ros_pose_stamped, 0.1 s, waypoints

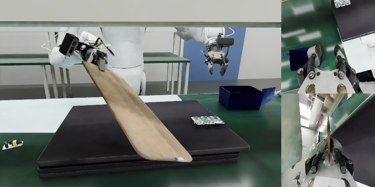R 517 -78 234, 92 31 -25, -6 -52 -85, 5. L 319 425 179, 72 -18 -67, -25 -97 0, 40. Camera 1114 -11 353, -94 10 -31, 10 99 0
right_pose: {position: {x: 0.5172, y: -0.0780, z: 0.2338}, orientation: {x: -0.736, y: 0.290, z: -0.467, w: 0.395}}
right_gripper: {position: 0.0051}
left_pose: {position: {x: 0.3190, y: 0.4250, z: 0.1787}, orientation: {x: 0.907, y: -0.113, z: 0.402, w: 0.050}}
left_gripper: {position: 0.0404}

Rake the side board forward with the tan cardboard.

right_pose: {position: {x: 0.5350, y: -0.0462, z: 0.2313}, orientation: {x: -0.743, y: 0.274, z: -0.471, w: 0.388}}
right_gripper: {position: 0.0000}
left_pose: {position: {x: 0.3184, y: 0.4251, z: 0.1779}, orientation: {x: 0.908, y: -0.111, z: 0.401, w: 0.049}}
left_gripper: {position: 0.0398}
